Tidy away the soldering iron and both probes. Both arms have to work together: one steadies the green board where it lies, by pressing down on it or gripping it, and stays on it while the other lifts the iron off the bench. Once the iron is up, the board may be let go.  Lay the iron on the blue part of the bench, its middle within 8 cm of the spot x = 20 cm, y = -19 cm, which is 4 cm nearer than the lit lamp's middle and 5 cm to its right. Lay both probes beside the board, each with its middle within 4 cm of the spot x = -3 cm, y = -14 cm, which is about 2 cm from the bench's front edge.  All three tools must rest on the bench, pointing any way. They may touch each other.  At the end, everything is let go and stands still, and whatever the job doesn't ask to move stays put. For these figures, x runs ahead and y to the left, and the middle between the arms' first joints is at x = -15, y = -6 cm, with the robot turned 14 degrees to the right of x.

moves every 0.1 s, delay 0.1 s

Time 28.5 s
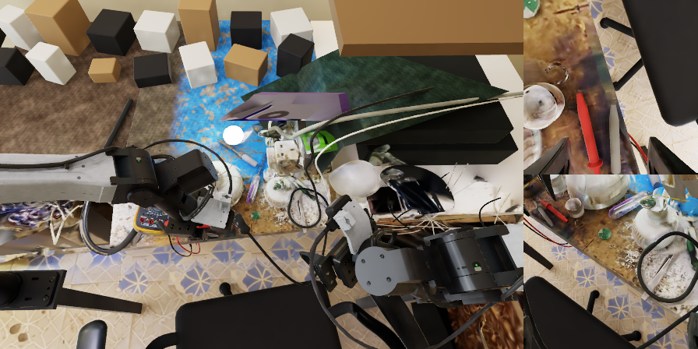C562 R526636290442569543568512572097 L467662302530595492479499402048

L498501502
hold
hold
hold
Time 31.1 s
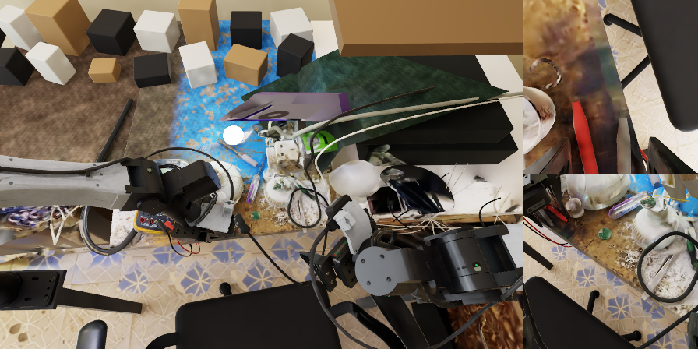C562 R526636290442569543568512572097 L468670303530595494480500402048

L500502499
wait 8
L500501499499500501460
L500501499499500501460
L499501499499500501472
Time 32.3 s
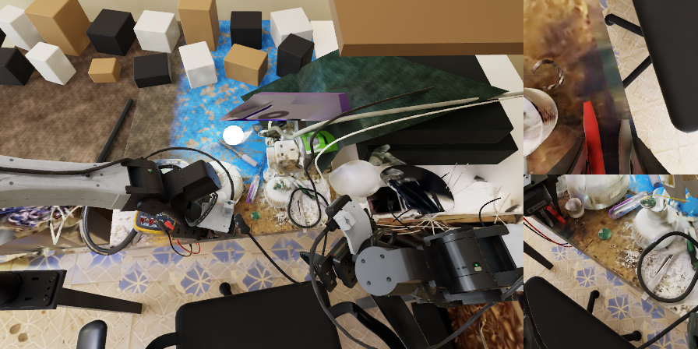C562 R526636290442569543568512572097 L468671303530595495480501402014

L499501498499500501486
L499501498499500501487
L499501498499500501487
L501484499500500497490
L503468500502501493490
L511452502501500493490
L519437504500500493490
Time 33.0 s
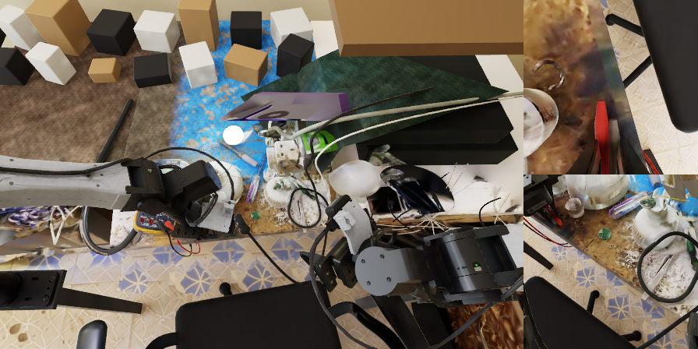C562 R526636290442569543568512572097 L467670302529596494480500402014

L528425511500499489490
L531422517501497484490
L531430520500495486490
L532435524499493488490
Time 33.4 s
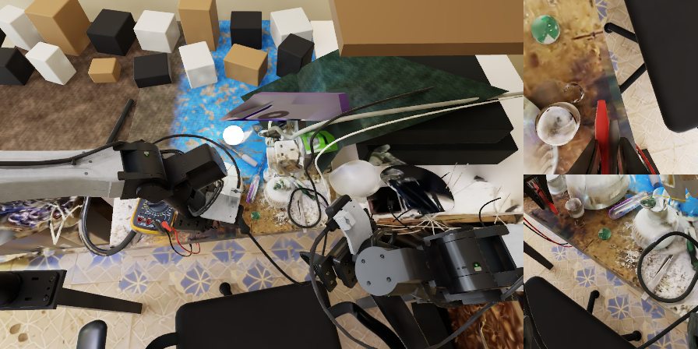C562 R526636290442569543568512572097 L473655303531595493481499402013

L540452530500491489490
L540477531499490493490
L533495527499490497490
L532503521498490498490
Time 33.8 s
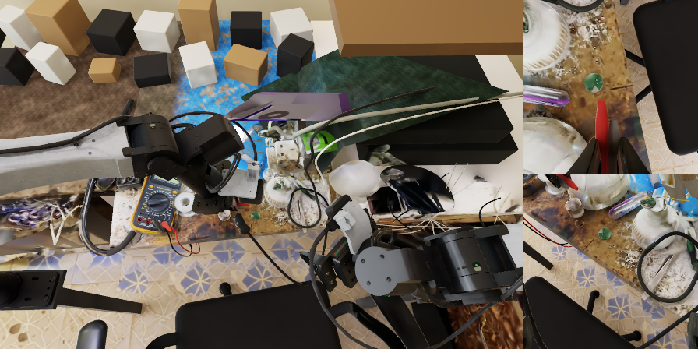C562 R526636290442569543568512572097 L486649310537593494488499401013

L533502518498489498490
L534502515498488497490
L532506506497486498490
L529509498495484499490
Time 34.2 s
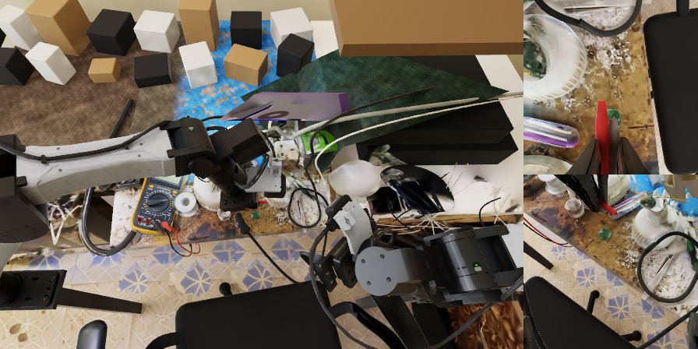C562 R526636290442569543568512572097 L496657314536593495499495400013

L520500496497488499490
L516496493497487499490
L513492494498486499490
L512488498499488498490
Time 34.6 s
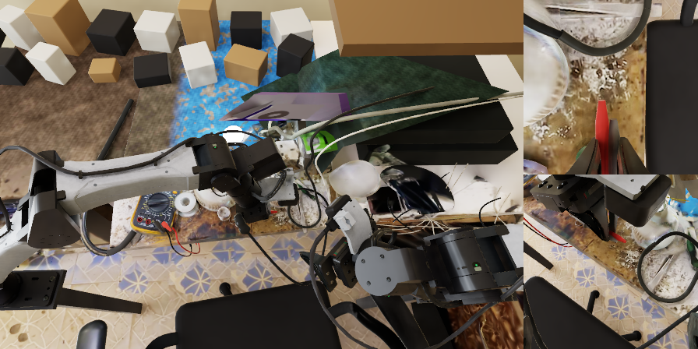C562 R526636290442569543568512572097 L500663309533594494511489401013

L507493500500491499490
L505497504501494499490
L503498506501496499490
L503499506501497498490
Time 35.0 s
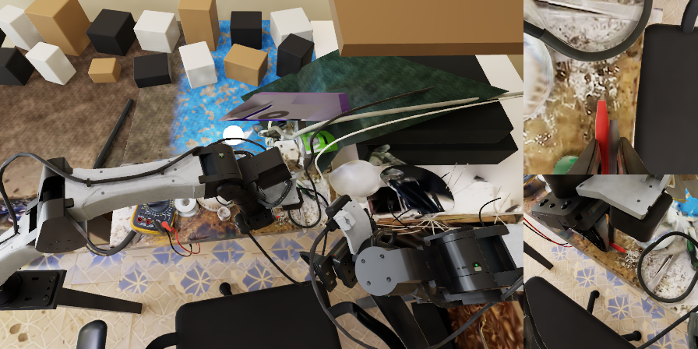C562 R526636290442569543568512572097 L500667307531595494518488402013

L504497505502498498490
L502498504
L501501503
L500503503501499500490
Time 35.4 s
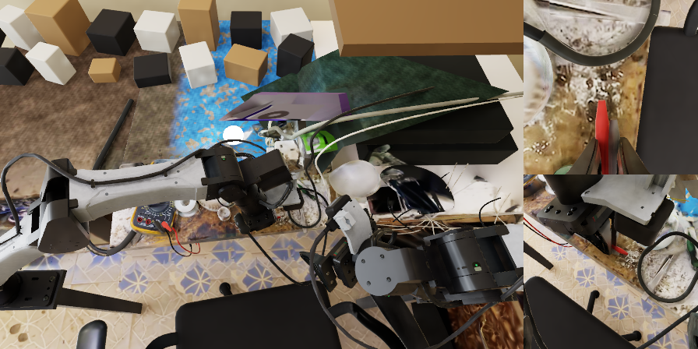C562 R526636290442569543568512572097 L501668307532595495519488403013

L500502503
L500500504
L500497504
L500495504
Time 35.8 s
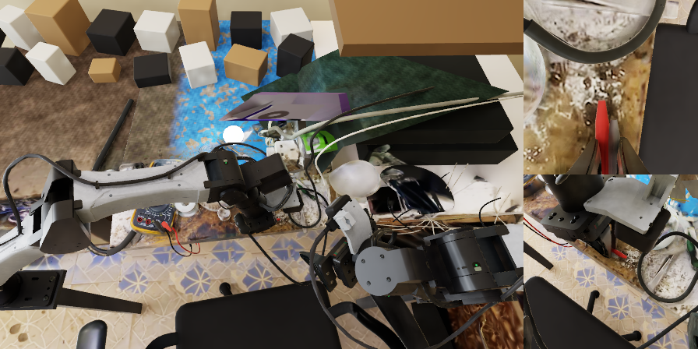C562 R526636290442569543568512572097 L501670307531595494520488403013

L501494504
L501493504
L501493504
L501493504
L501493504
L501493504
L501493504
L501493504
L501493504
L501493504
L501497505
L501501506
L499503506
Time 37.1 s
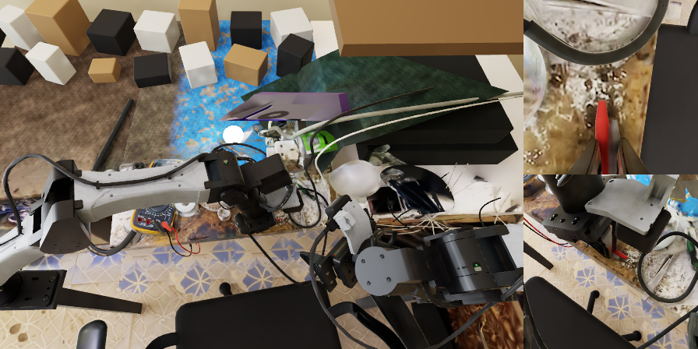C562 R526636290442569543568512572097 L502671307532595495520488403013

L497504506500499501490
L496505504500499502514
L496504503500499502514
L496504503500499502512
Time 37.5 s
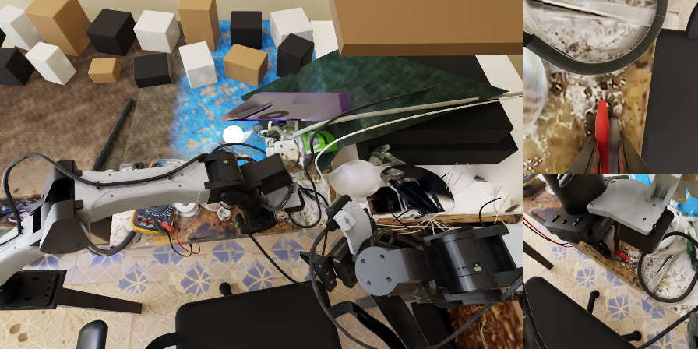C562 R526636290442569543568512572097 L503670306533594494519487403025

L495505506
L495505506
L495505506
L498484507502499498500
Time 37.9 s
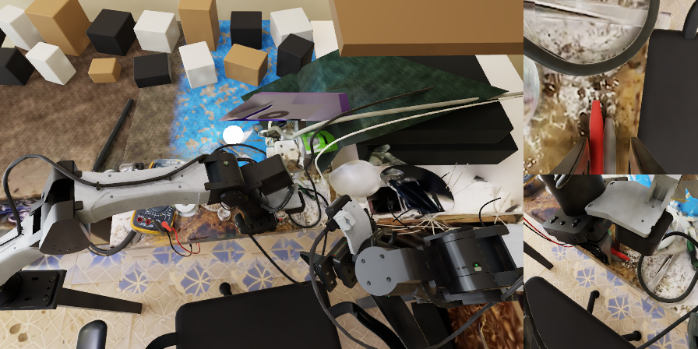C562 R526636290442569543568512572097 L503670306533594494519487403026

L502464508503499494500
L490455515503501493500
L479447521503502492500
L471439525505503488500
L470435525507505485500
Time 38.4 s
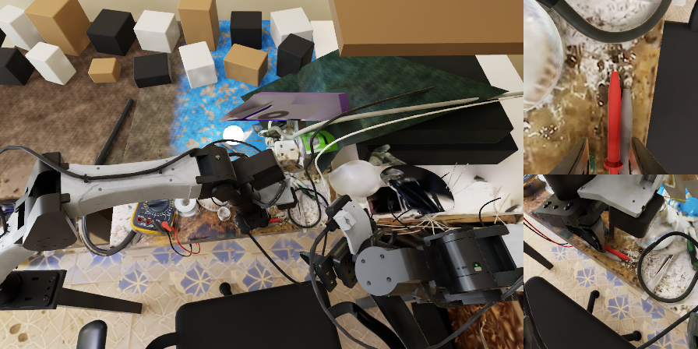C562 R526636290442569543568512572097 L496666311534594497521489403026

L463434512508506485500
L459436502508507485500
L460442495507507486500
L464447493507507487500
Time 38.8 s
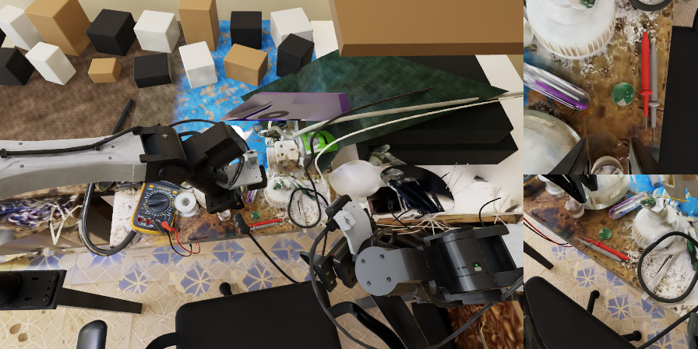C562 R526636290442569543568512572097 L481652315544590503518494402026

L468454493506506488500
L467461491505506488540
L465463490505506488540
L465465489505506488540
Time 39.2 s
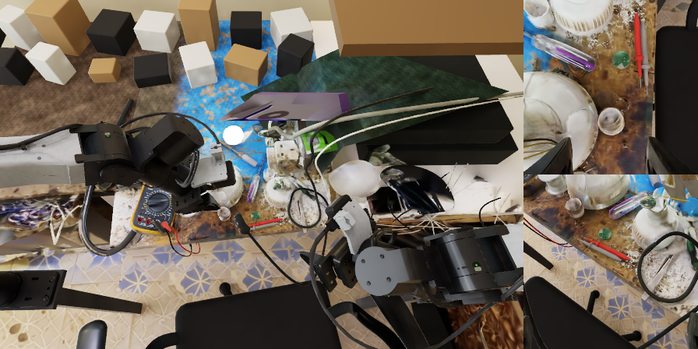C562 R526636290442569543568512572097 L469644313550586506515498401065

L466466490506507486532
L469469491507507485521
L473473492506507486506
L485485492504506491500
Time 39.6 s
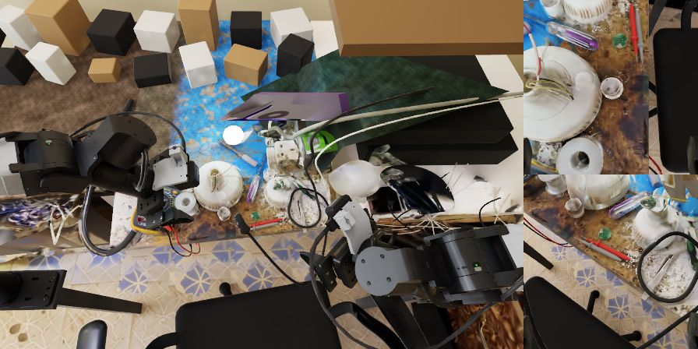C562 R526636290442569543568512572097 L458639311559580510513502401097

L494495493502505495500
L499502493501504497500
L500502494501503497500
L501500494501503497500
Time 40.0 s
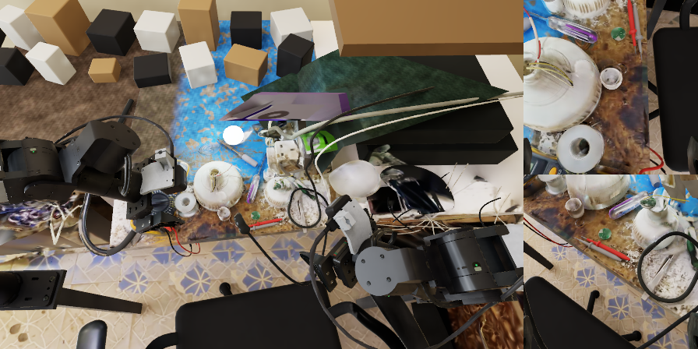C562 R526636290442569543568512572097 L455641310560579510512503401097

L501500495500503498500
L502500496
L502501496
L502504495500502499500
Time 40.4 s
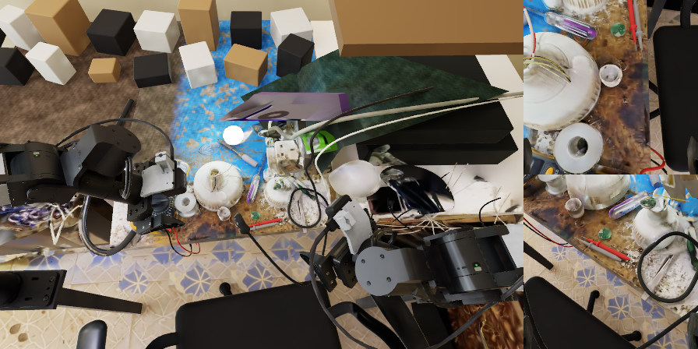C562 R526636290442569543568512572097 L455643310560579510512503401097

L501502495
L502499496
L503496496501502498500
L503495497501502498500
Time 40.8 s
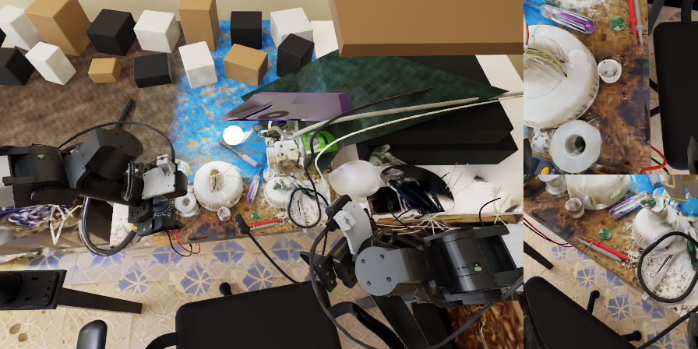C562 R526636290442569543568512572097 L455645310559580510512503401097

L503495497501502498500
L503495497500502498500
L503495497500502498500
L503495496500502498500
L503494497501502497500
L503494497501502497500
L503494496501502497500
L503494496500502498500
L503494496500502498500
L503494497500502497500
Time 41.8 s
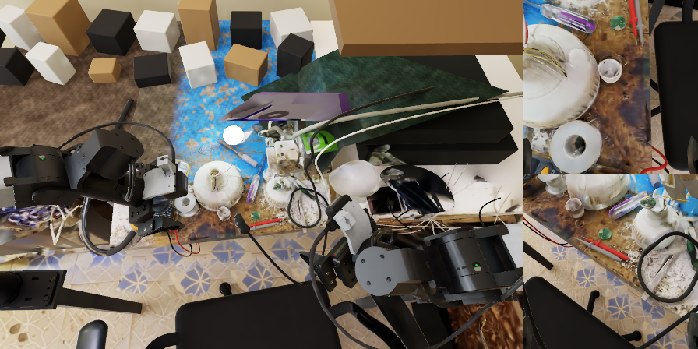C562 R526636290442569543568512572097 L455645310559580510512503401097

L503493496500502497500
L503494496500502498500
L503494496500502498500
L503493497500502497500
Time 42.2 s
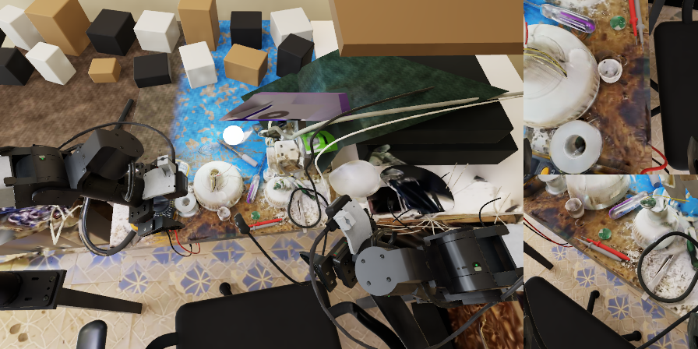C562 R526636290442569543568512572097 L455645310559580510512503401097

L503493497500502497500
L503494496500502498500
L503494496500502498500
L503494496500502498500
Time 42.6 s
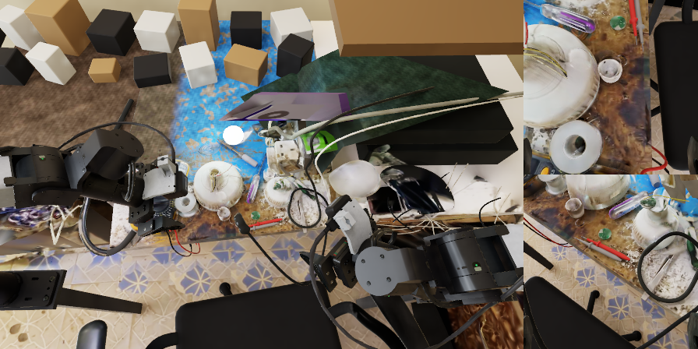C562 R526636290442569543568512572097 L455645310559580510512503401097

L503493497500502497500
L503493496500502497500
